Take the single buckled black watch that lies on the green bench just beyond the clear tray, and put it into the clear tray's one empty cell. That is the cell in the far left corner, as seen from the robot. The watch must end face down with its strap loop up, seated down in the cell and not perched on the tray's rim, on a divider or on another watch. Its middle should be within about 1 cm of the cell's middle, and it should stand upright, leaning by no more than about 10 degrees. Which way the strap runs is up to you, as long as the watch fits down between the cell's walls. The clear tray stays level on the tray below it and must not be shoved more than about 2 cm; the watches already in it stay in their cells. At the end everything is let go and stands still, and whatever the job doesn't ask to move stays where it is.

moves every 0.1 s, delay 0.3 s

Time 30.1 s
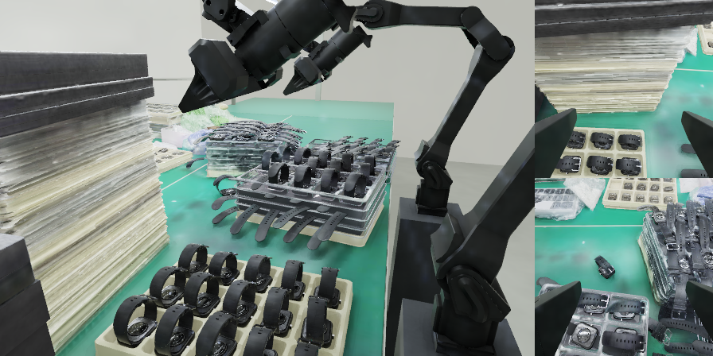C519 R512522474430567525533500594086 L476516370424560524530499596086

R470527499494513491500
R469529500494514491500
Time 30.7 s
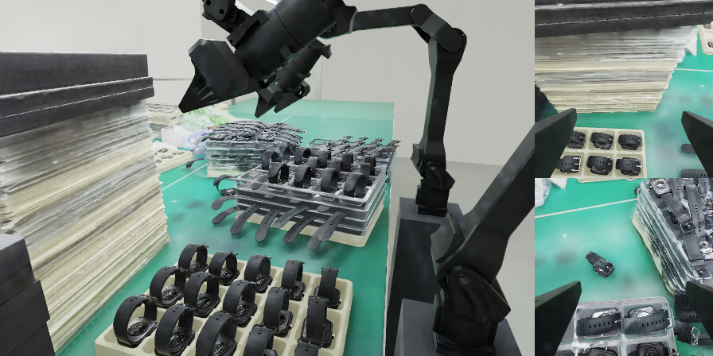C519 R497537473451581532554499584086 L476516370424560524530499596086

R468537499492513492500
R469537498491513492500
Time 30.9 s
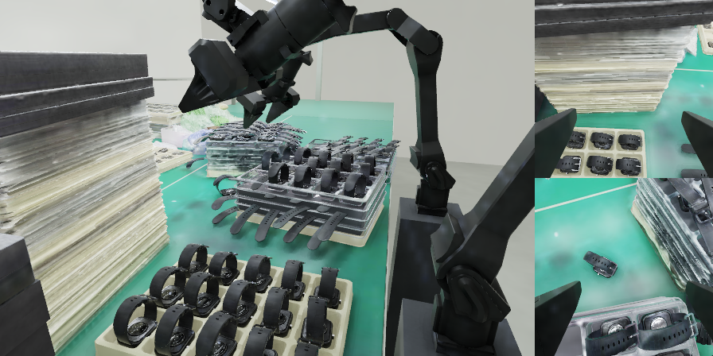C519 R490544472460585533562499579086 L476516370424560524530499596086

R470537498491513493500
R476532498492511495500
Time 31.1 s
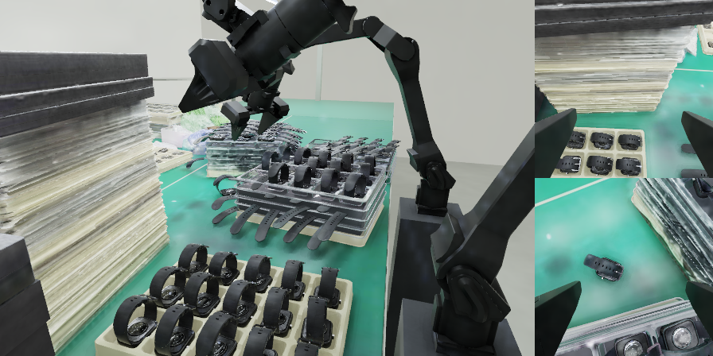C519 R484552472468589532569499573086 L476516370424560524530499596086

R480528498493509496500
R487520498495505497500
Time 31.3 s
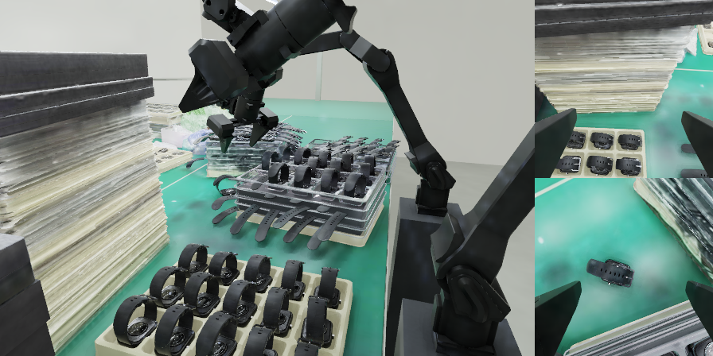C519 R478560472476593529575499566086 L476516370424560524530499595086

R492512499497504499500
R497505500
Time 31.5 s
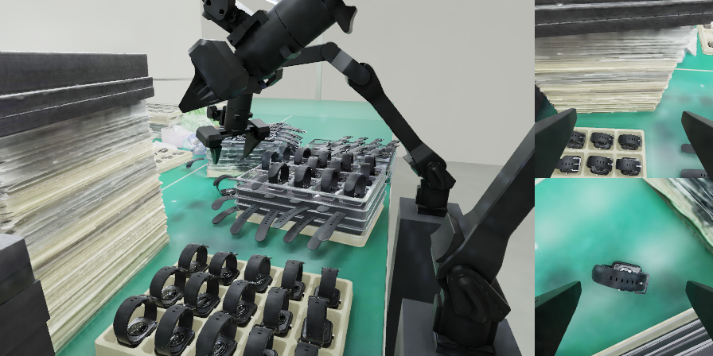C519 R474567471482595526580499560086 L476516370424560524530499595086

hold
hold
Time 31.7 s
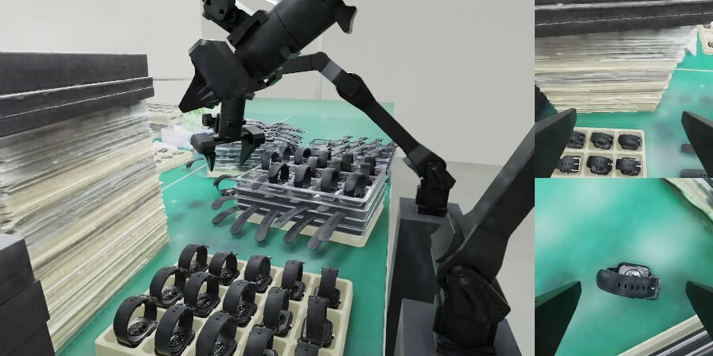C519 R472570471484596524582499558086 L476516370424560524530499595086

hold
hold
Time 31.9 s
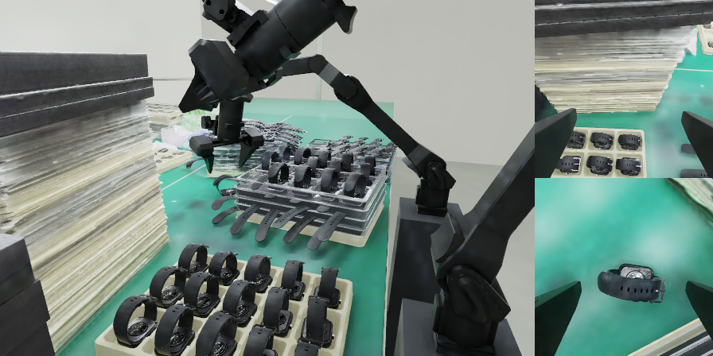C519 R471571471485596524583499556086 L476516370424560524530499595086

hold
R500503500499499499500
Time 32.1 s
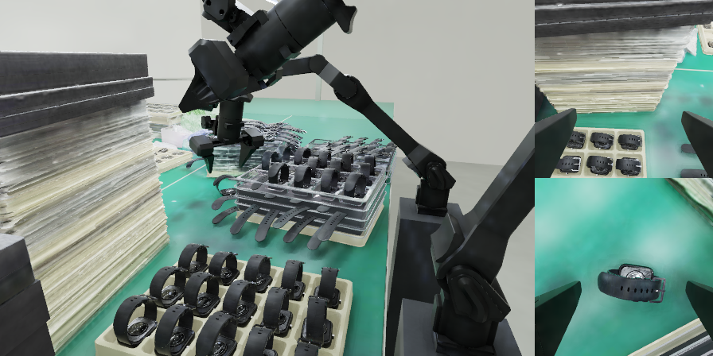C519 R471571471485596524583499556086 L476516370424560524530499595086

R501508499497498498500
R501516499495498496500
R502521499494498495500
R501520499495499496500
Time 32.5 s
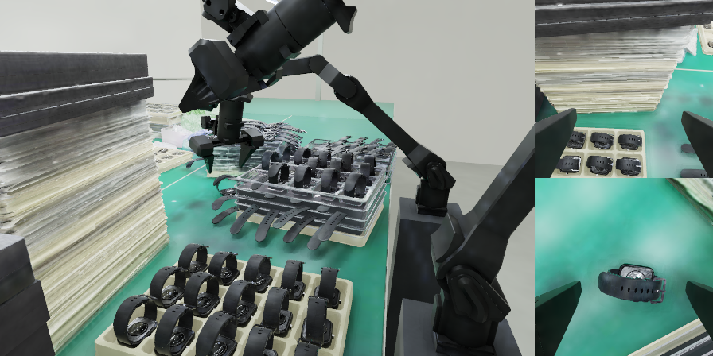C519 R471572471485596523582499557086 L476516370424560524530499595086

R500516498496499498500
R499511500
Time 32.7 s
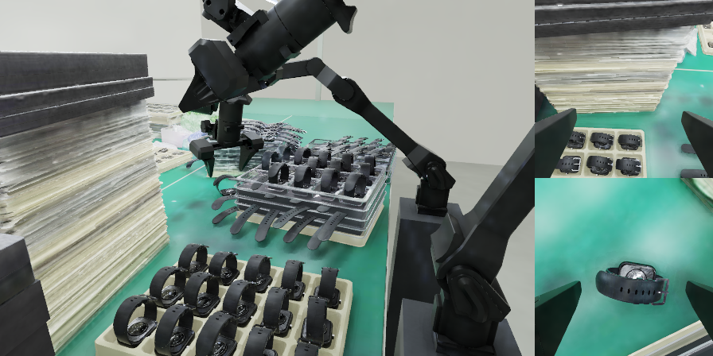C519 R472575471488597519582499558086 L476516370424560524530499595086

R500509499498499499500
R500505500499500499495
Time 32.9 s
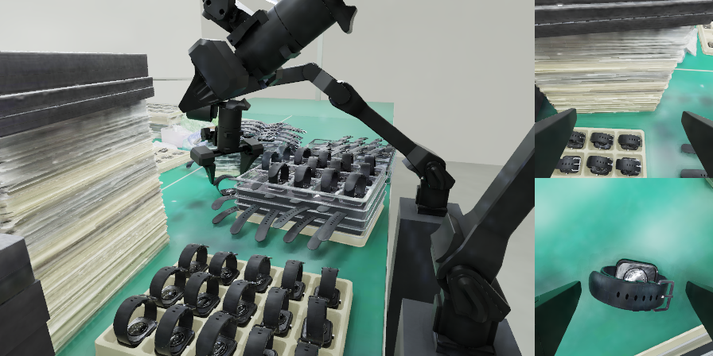C519 R472579471490598515581499558086 L476516370424560524530499595086

R500502500500500499495
R500499500500500500490
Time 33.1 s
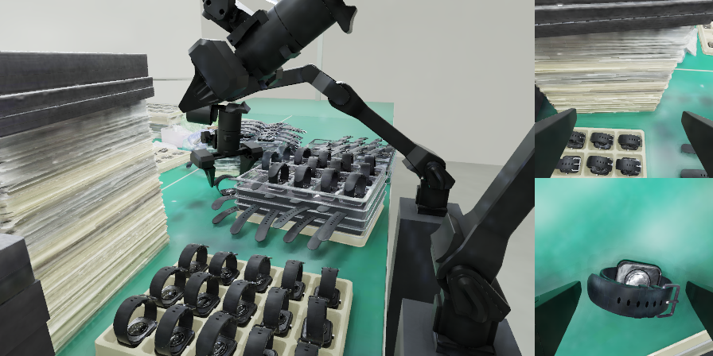C519 R472581471490599514581500558086 L476516370424560524530499595086

R500500500500500500490
R500501499500500500490
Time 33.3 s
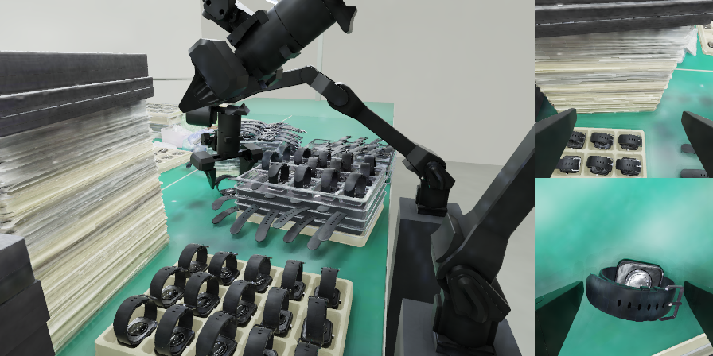C519 R472582470491599513581500559081 L476516370424560524530499595086

R500500500500500500490
R501500500500500500490
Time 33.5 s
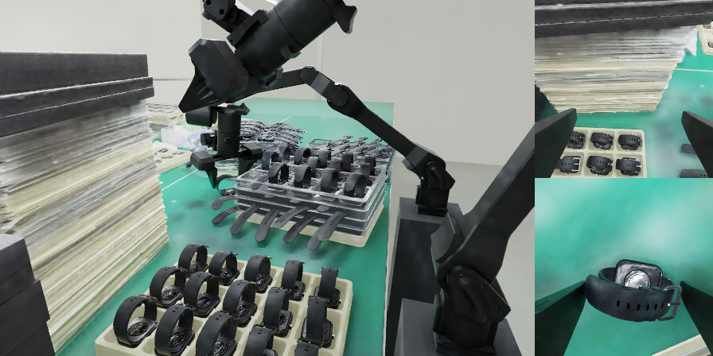C519 R472582471491599513581499559071 L476516370424560524530499595086

R500500500500500500490
R500501499500500499495
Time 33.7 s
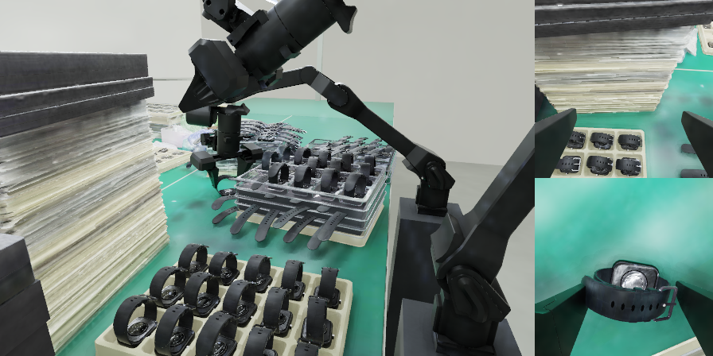C519 R472582471491599513581500559063 L476516370424560524530499595086

R499500501500500500490
R500499500500500500490
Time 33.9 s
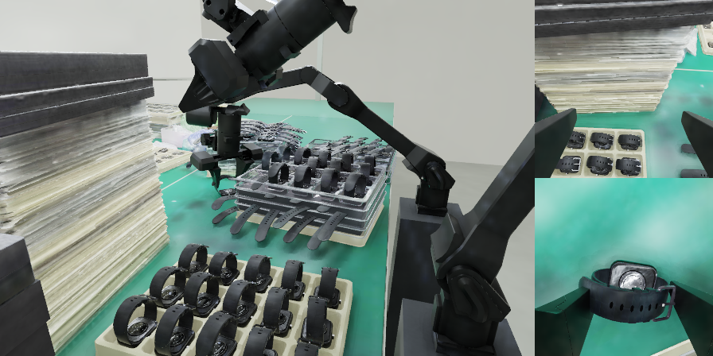C519 R472582470491599513581499559057 L476516370424560524530499595086

R500500499500500500495
R500499500500500500490
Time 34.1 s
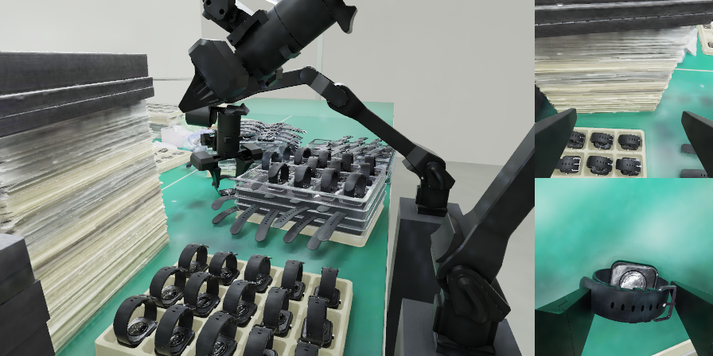C519 R472582470491599513581499559056 L476516370424560524530499595086

R500499501500500500495
R500501500500500500495
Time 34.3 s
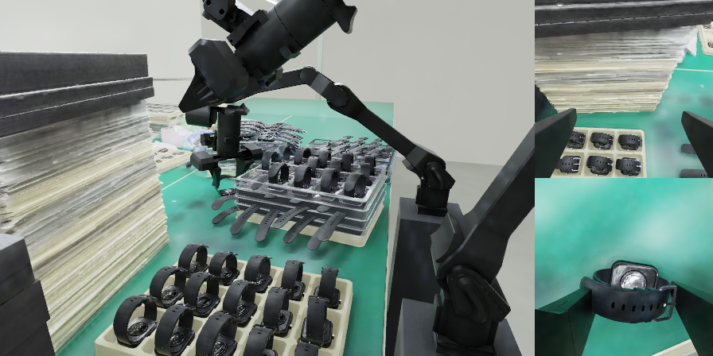C519 R472582470491599513581499559055 L476516370424560524530499595086

R500501499500500500495
R500500500500500500505
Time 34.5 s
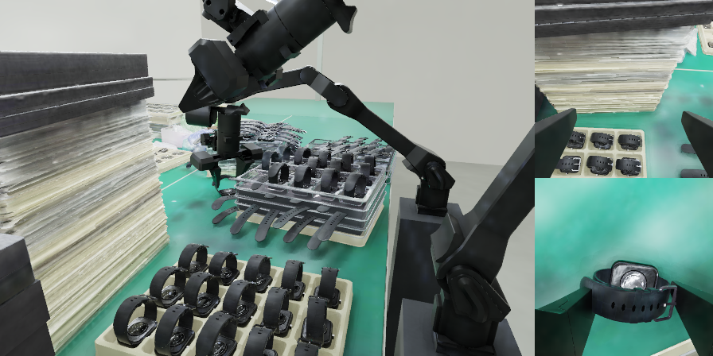C519 R472582470491599513581499559055 L476516370424560524530499595086

hold
hold
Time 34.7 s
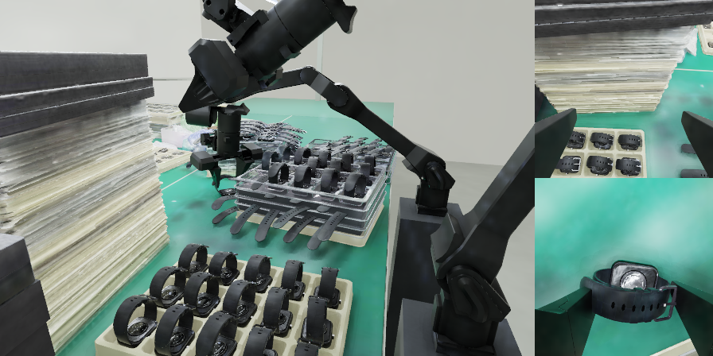C519 R472582470491599513581499559055 L476516370424560524530499595086

hold
hold
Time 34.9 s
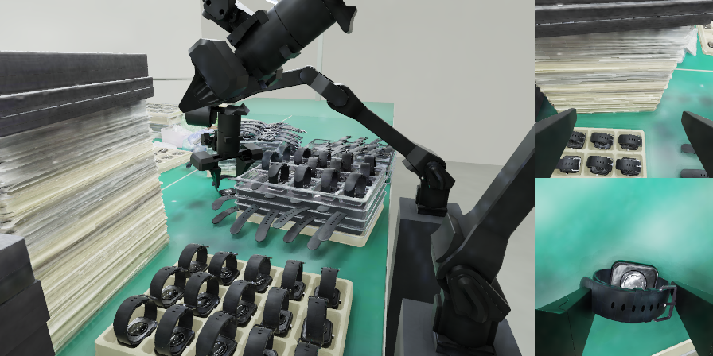C519 R472582470491599513581499559055 L476516370424560524530499595086

R501492500501500501500
R501485499502499502500
R504468495504496503500
R507457492505493503500
R512450484504489503500
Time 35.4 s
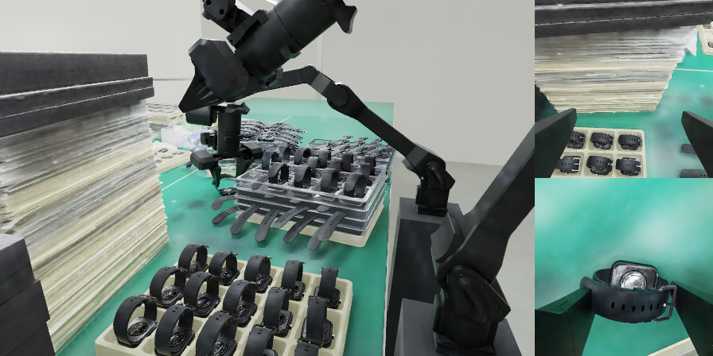C519 R472580471490599514581500559055 L476516370424560524530499595086

R516448480503485503500
R519455475502482501500
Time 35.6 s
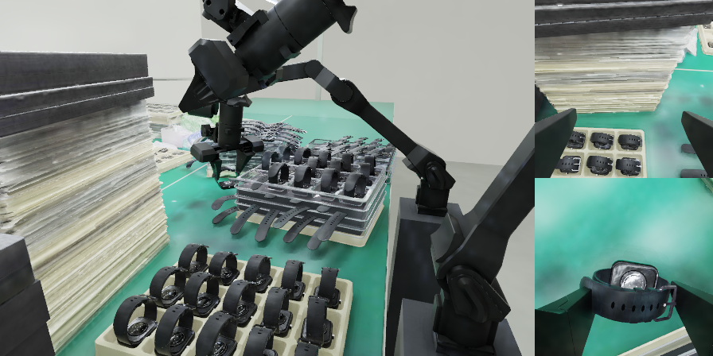C519 R473574469488598516579500561055 L476516370424560524530499595086

R520461474501482499500
R520470472499482498500
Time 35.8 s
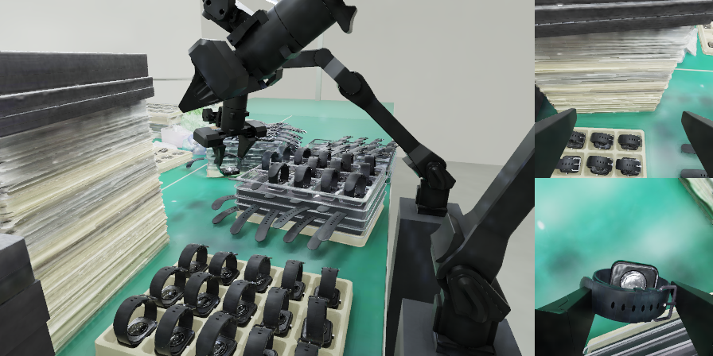C519 R475563466484597517574500568055 L476516370424560524530499595086

R520476472498482497500
R520488472498483496500
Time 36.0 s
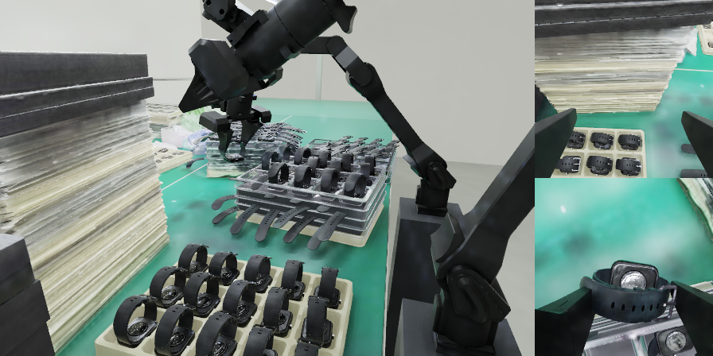C519 R478554461481597516564500576055 L476516370424560524530499595086

R520497470498484495500
R518510473498487495500
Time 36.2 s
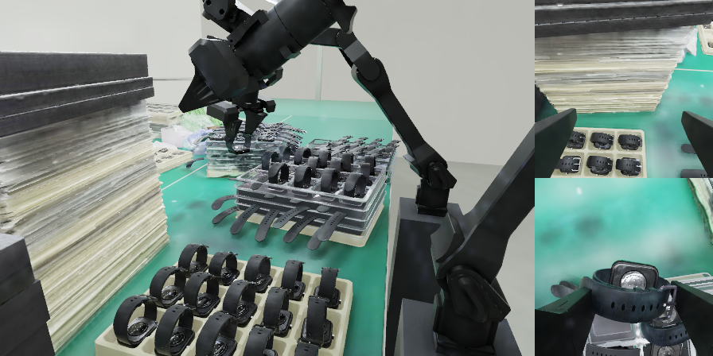C519 R482548456481597513554499584055 L476516370424560524530499595086

R515520477499490497500
R510520486500494499500
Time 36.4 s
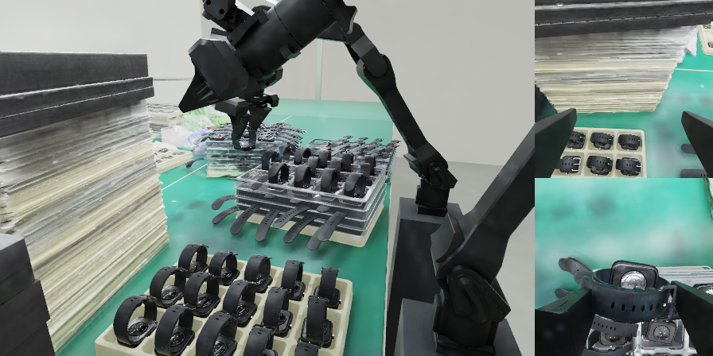C519 R486546450483598509544499590055 L476516370424560524530499595086

R505515492
R502506497
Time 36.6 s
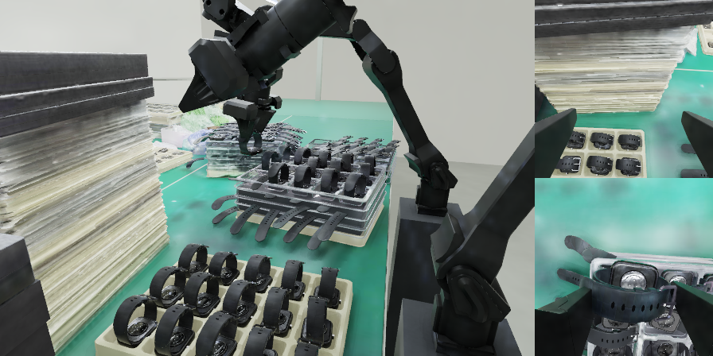C519 R490548445485599507536499593055 L476516370424560524530499595086

hold
hold
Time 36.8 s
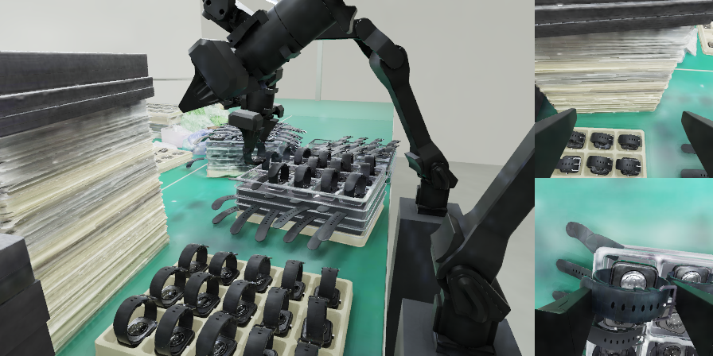C519 R492552442485599506533499594055 L476516370424560524530499595086

hold
hold
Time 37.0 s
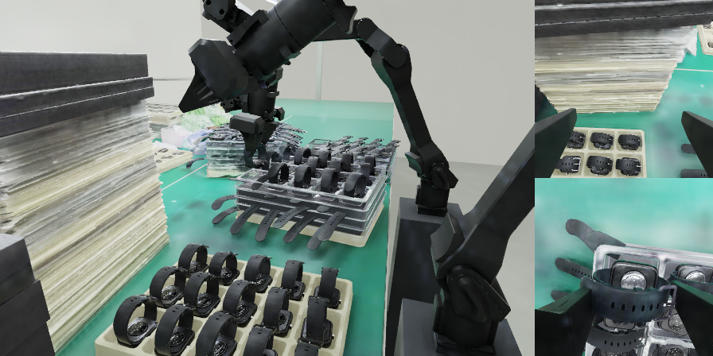C519 R492553442485599506532499595055 L476516370424560524530499595086

hold
R501503499499499500500
R501506500
R501511499
R500515500
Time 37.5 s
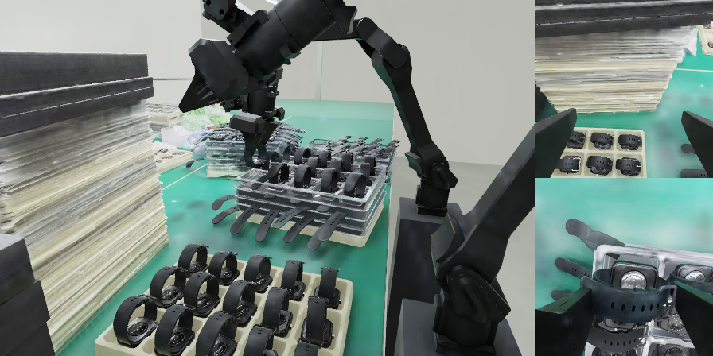C519 R492553442485599506532499595055 L476516370424560524530499595086

R499517499
R499516499500499499500
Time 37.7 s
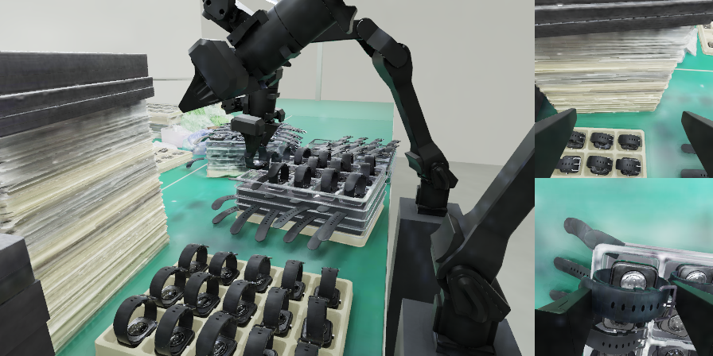C519 R492554442485599505532500595055 L476516370424560524530499595086

R500512499
R500510499
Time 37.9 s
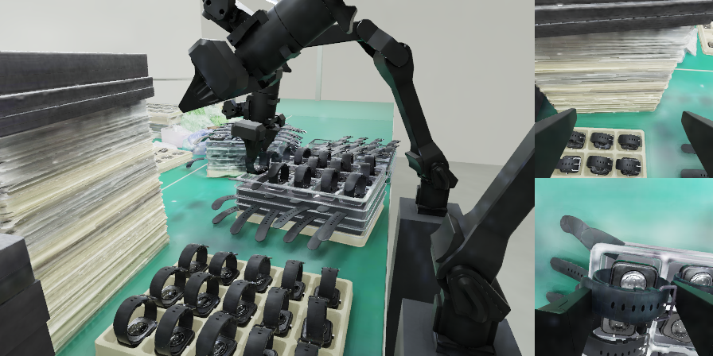C519 R493558442485599505532500595055 L476516370424560524530499595086

R499507500
R500506500
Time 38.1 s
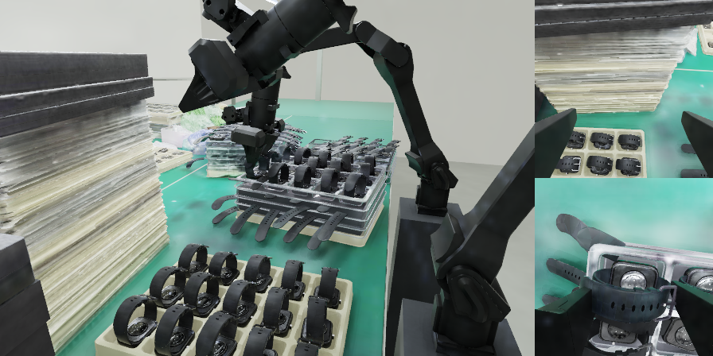C519 R492560442486599505532500595055 L476516370424560524530499595086

R500504500
hold
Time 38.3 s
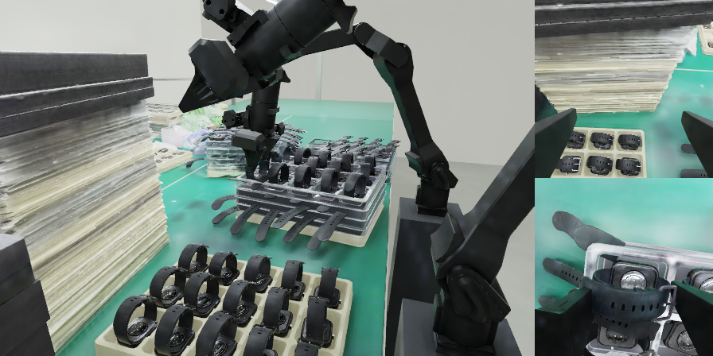C519 R492562442486599505531499595055 L476516370424560524530499595086

hold
hold
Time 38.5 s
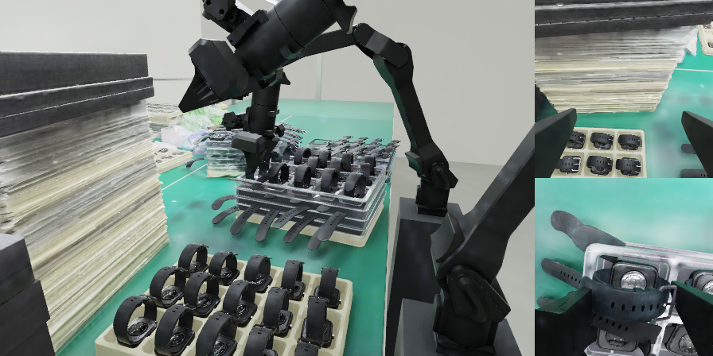C519 R492563442486599505531499595055 L476516370424560524530499595086

hold
hold
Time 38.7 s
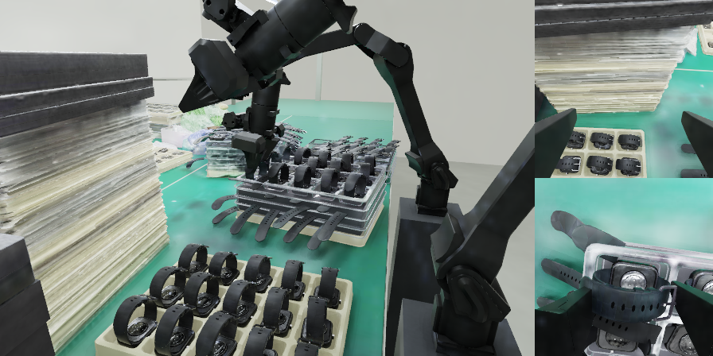C519 R492563442486599505531499595055 L476516370424560524530499595086

R500500500500500500514
R500500500500500500513
R500500499500500500509
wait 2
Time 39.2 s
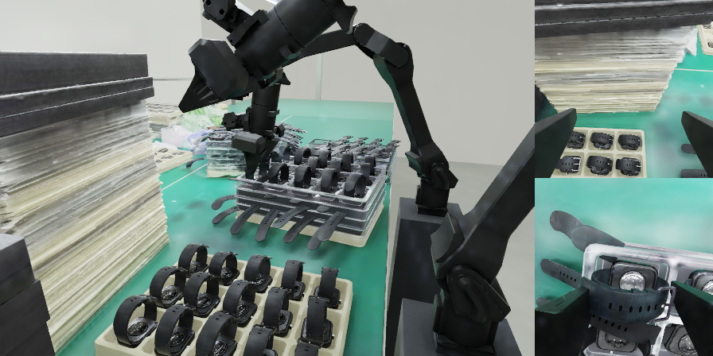C519 R492563442486599505531499595065 L476516370424560524530499595086

hold
hold
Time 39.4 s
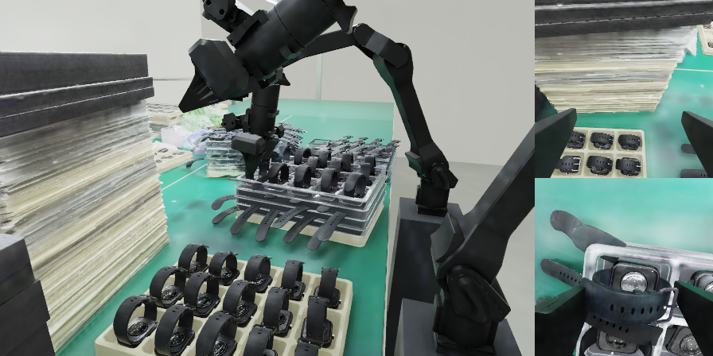C519 R492563442486599505531499595066 L476516370424560524530499595086

R501495499
R502492499
R505482497500500500520
R507474497500500500520
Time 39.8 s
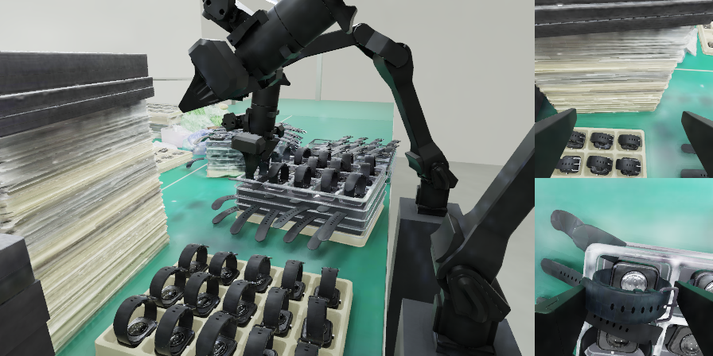C519 R492563442486599505531499595066 L476516370424560524530499595086

R513470494499500500508
R517470494
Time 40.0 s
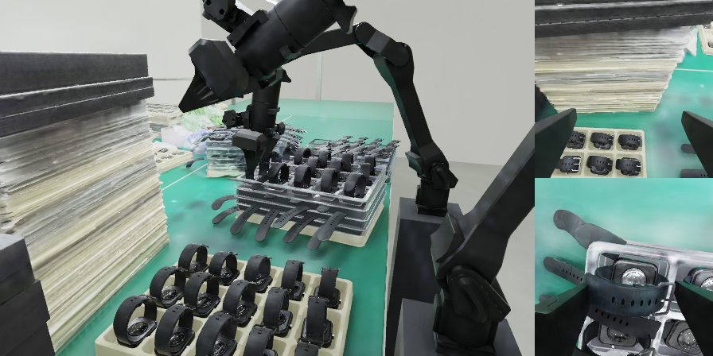C519 R493561441486599505531499595072 L476516370424560524530499595086

R517476493
R514481495
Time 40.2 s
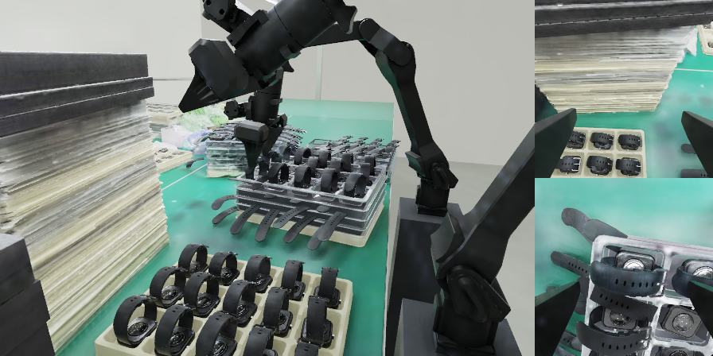C519 R495555441486599505531499595087 L476516370424560524530499595086

R510488497
R507492498
